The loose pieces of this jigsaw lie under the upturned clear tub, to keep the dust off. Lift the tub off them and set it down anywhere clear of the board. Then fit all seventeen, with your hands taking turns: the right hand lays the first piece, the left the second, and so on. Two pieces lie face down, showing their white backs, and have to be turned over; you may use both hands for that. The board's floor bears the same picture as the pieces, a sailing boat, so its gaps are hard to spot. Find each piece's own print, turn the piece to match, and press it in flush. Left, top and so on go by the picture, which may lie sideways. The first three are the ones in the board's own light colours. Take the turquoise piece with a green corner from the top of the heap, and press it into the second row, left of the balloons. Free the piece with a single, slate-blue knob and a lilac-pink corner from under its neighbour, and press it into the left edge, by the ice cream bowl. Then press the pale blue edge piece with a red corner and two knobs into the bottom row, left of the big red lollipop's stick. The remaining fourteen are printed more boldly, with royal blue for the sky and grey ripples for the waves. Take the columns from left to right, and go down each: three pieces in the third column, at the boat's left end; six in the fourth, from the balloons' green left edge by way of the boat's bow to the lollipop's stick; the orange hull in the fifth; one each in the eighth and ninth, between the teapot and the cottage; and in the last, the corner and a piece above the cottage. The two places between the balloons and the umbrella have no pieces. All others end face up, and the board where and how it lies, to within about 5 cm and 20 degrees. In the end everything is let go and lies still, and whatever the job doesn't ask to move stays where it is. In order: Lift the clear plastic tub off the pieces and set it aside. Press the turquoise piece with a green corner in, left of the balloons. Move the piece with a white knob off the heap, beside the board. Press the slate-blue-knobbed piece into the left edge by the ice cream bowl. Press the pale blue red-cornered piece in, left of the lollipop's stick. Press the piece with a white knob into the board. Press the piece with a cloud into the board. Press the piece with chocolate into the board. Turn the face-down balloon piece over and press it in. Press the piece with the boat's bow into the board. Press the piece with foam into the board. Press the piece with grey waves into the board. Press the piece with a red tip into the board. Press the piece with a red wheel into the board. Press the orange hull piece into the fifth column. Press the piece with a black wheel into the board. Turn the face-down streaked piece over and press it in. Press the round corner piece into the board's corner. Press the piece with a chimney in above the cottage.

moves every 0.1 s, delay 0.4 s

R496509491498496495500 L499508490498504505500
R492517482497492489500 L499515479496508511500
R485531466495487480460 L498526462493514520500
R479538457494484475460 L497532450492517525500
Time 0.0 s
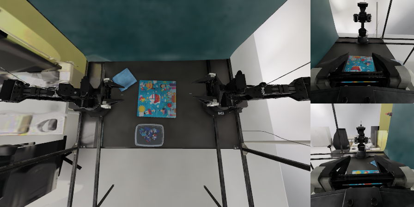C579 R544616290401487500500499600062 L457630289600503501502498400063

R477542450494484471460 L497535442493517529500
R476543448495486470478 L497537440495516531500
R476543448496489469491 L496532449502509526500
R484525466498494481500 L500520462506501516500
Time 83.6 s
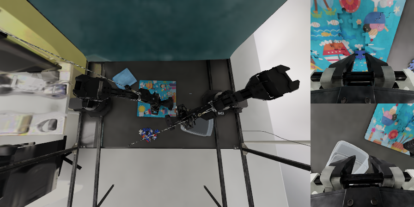C579 R542679261502600501465500594034 L497700283499600499495499400026

L500500500500500500505
hold
hold
hold
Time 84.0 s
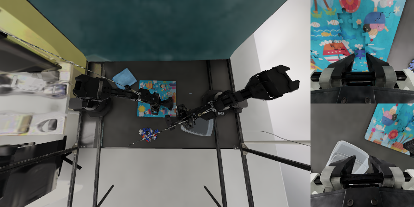C579 R542679261502600501465500594034 L497700283499600499495499400032

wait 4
L500500500500499500472
L499499500500499499472
L499500500500500499485
hold
L498502500
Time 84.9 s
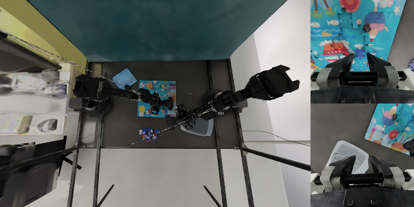C579 R542679261502600501465500594034 L497700283499600499495499400028

L498504500
L498504500
L498503500
L498498500
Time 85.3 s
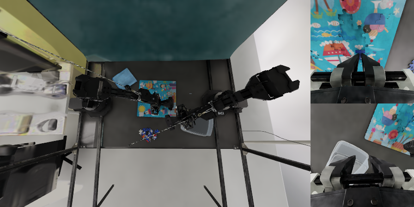C579 R542679261502600501465500594034 L497700283500600499496499400003

L498494500
L497486501
L498477501
L486471501500500499532
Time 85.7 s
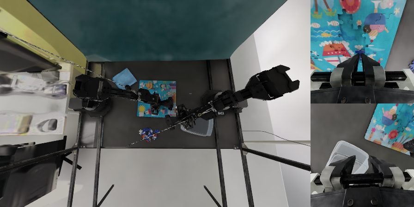C579 R542679261502600501465500594034 L497701283500600499496499400003

L474468501500500499532
R489502496 L459476501500500499519
R477503491500500501500 L449485502
R459505483499500502500 L453487501
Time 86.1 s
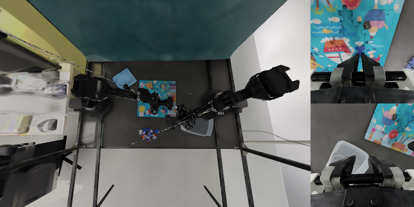C579 R542679261502600501465500594034 L495697283498600499496499400009

R445507478499500503500 L460486501
R437508475498501504500 L488489500
R434508473498501504500 L512493499
R433507473498501504500 L520496499
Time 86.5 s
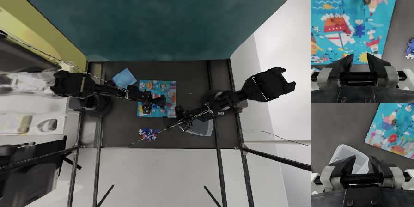C579 R537680259502600501465500594034 L482689283499600499496499400034

R433507473498501504500 L519499499
R433505472498501504500 L512501499
R432505472498502504500 L506501499
R434503473498502504500 L503502499
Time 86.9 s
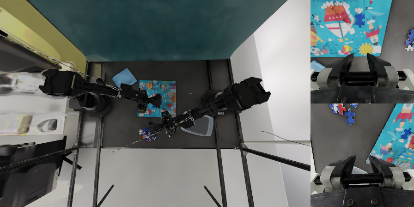C579 R518684251499600500465500594034 L477685284500600499496499400034

R435502474498501504500 L502502499
R448506479498501504500 L502502499
R461510484499501503500 L502502499
R478511491 L501502500
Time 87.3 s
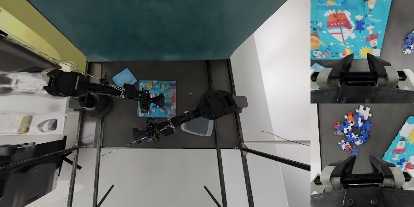C579 R494689241495600498466500594034 L482684283500600499496499400034

R490509495
R495499498
R495491498
R497489499
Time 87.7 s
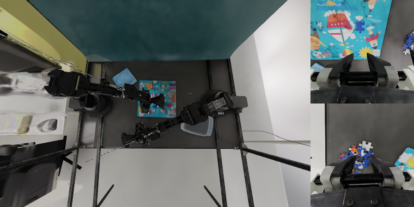C579 R475697233494600497467500594034 L482684283500600499496499400034

R497487499
R497487499
R497488499
R498488499
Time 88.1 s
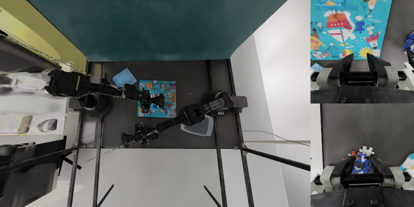C579 R473701233494600497467500595034 L482685283499600499496499400034

R498488499
R498489499
R498491500
R499495500
R499497500
hold
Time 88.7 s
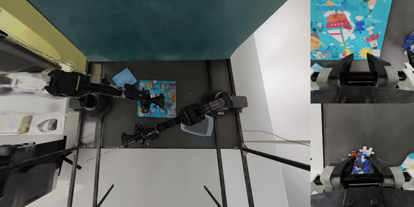C579 R473700232493600497468500595034 L482685283499600499496499400034

hold
hold
R499502499
R500505499
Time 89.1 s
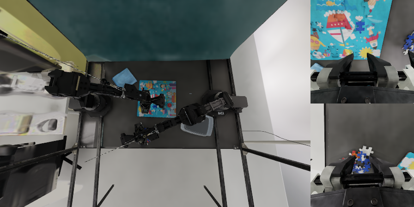C579 R473698232492600497468500595034 L482685283499600499496499400034

R500509499
R501514500
R502512501
R502511501
R503509501
R503509501
R503508501
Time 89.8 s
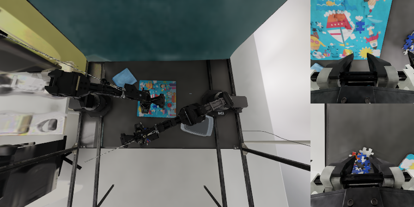C579 R472699232490599496468501595034 L482685283499600499496499400034

R503508501
R502507501
R501506501
R501505501
R501505501
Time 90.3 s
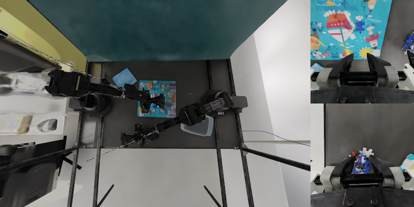C579 R472700232491599496468501595034 L482685283499600499496499400034

R501505501
R501505501
R501504500
R501502499
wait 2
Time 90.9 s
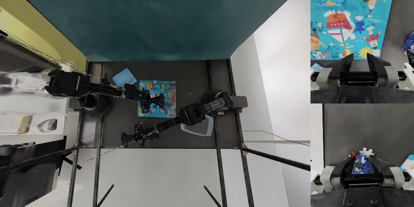C579 R472701232491600496468501595034 L482685283499600499496499400034

R500502500
R500502500
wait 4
R500501500500500500484
R500501500500500500484
R500501500500500499490
R501501501500500499493
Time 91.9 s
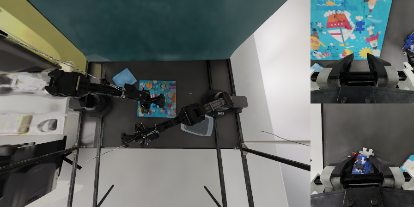C579 R472701232491600497468501595034 L482685283499600499496499400034

R500502500500500500493
R501502500500500500493
hold
hold
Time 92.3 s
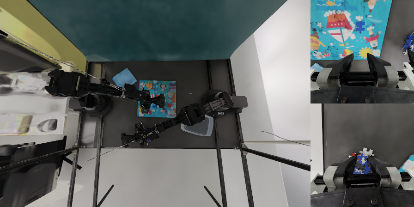C579 R472701232491600496468501595026 L482685283499600499496499400034

R500489500
R500478500
R500472500
R497467499499500503490
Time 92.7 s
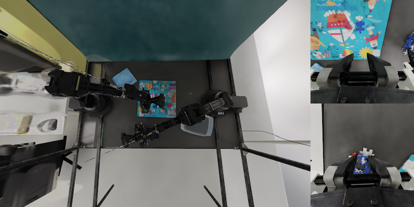C579 R472701232491600496468501595026 L482685283499600499496499400034

R497475499498500503490
R496478499498500504504
R495478499498500504500
R495479498499500504490
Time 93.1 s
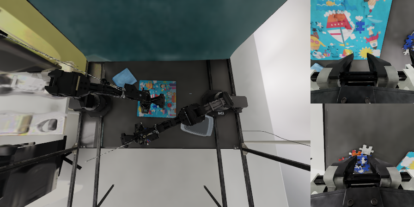C579 R474698233494600498468500595026 L482685283499600499496499400034

R496480498499500503490
R496480498498500504504
R495482499499500503500
R497488499499500502490
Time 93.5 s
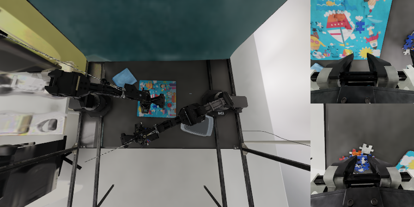C579 R474698233494600497468501595026 L482685283499600499496499400034

R499496499
R500500500500500500504
hold
R500500500500500500490
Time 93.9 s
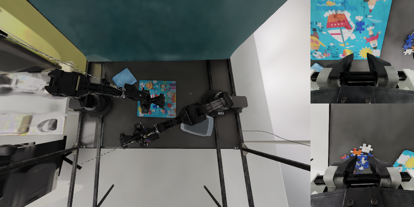C579 R473693232491600496468501595026 L482685283499600499496499400034

R509498507501494500490 L487501498500505501517
R519496514502489500504 L474501496500509500517
R535497527503481499500 L450501492500517500509
R548502538504476498490 L435500489500523500500
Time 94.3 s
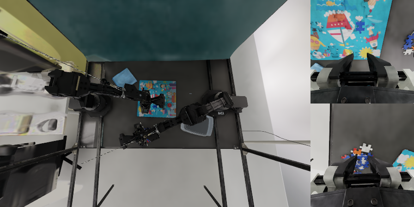C579 R473693232491600496468501595026 L482685283499600499496499400034

R555506548504473497490 L425502483500532500500
R558509551505471497504 L421505480500538500500
R557511554505466496500 L434506477500544500500
R556512556505462495490 L447508476500547501500
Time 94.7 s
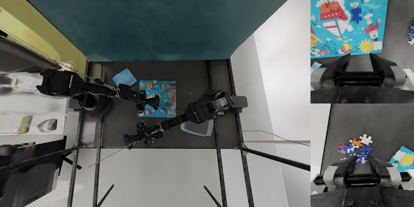C579 R481691237492600497451499587026 L472685283499600499483499401051

R545514558504458495490 L474509472500549501500
R535515558503456495504 L494510469501549502500
R517520554503465495500 L521510460501546502500
R504524546502475495490 L542508453500544501500
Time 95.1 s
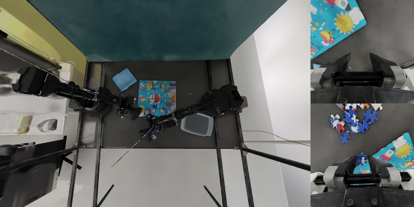C579 R497690251494600498423496564026 L450685277500600499445499417051

R497524532501488495490 L556507451500536500500
R496527521500496495504 L560506451500530500500
R497521510500499496500 L560505453500525501500
R501517504500500496490 L559505454501523501500
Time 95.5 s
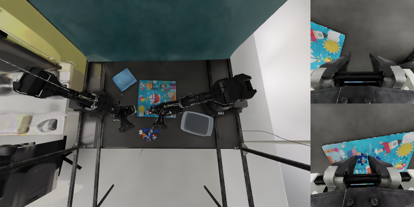C579 R507692273496600500401496511026 L449687265499600500405499470051

R504515501500500496490 L548511462500518501500
R505515502500500496504 L537516468500514500500
R505514501500501496500 L521520481500508500500
R505514501500500496490 L508521489500504500500
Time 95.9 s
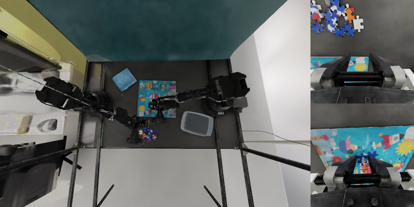C579 R504695280497600500400497503026 L471689249499600500400499507051

R504511501500500497490 L500513494
R503506501500501498504 L499505495
R502504501 L497500496
R501502501500500499490 L497500496
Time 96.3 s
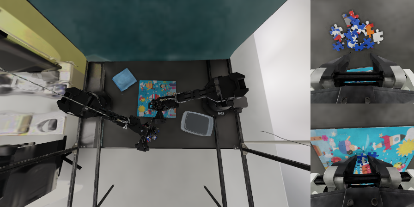C579 R504696280498600500400498503026 L483695241499600500402499520051

L497500496
R500500500500500500504 L497500496
L497500496
R500500500500500500490 L498500498
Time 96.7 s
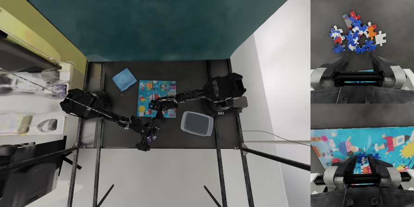C579 R505698280500600500400500503026 L484698240499600500402499521051

hold
R500500500500500500504
hold
R496503501494500500490
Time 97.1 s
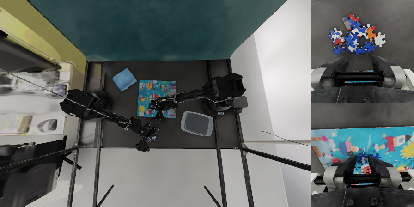C579 R505699280501600500400501503026 L484698239499600500403499522051

R492505502489499500490
R492504504491500501504
R495501503496501501500
R497499499498500501490
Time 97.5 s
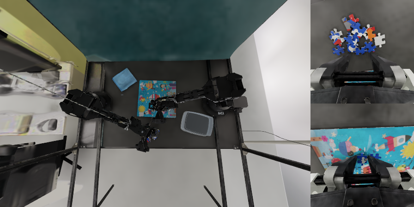C579 R505699280501600500400501503026 L484698239499600500403499522051

R498499497
R498498498500500501504
R498499498
R499499499500500500490
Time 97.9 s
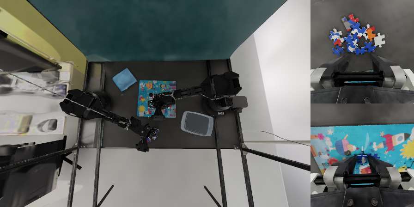C579 R504700281501600491400501503026 L484698239499600500403499523051

hold
R500499499500500500504
hold
R500500499500500500490
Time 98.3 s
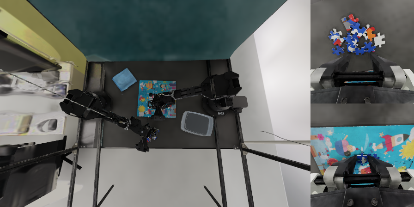C579 R503700281501600490400501503026 L483698239499600500403499523051

R504498496
R509496493500500500504
R509496494
R506495497500499500490
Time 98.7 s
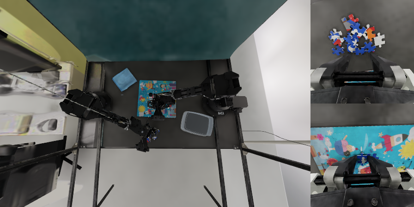C579 R503700281500600490400501503026 L483698239499600500403499522051

R499498502
R494501505500500501504
R494501505
R497501504500500500490
